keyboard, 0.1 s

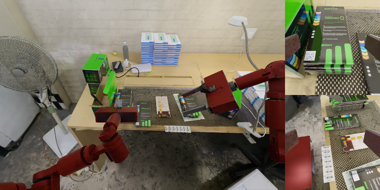R 179 429 378, -75 64 13, 17 0 98, 94. L -105 527 451, 0 55 83, 100 0 0, 93. Base. Head 0 45. Camera 609, -1 71 71, 100 1 0

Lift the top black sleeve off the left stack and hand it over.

L> a3 f5 w1
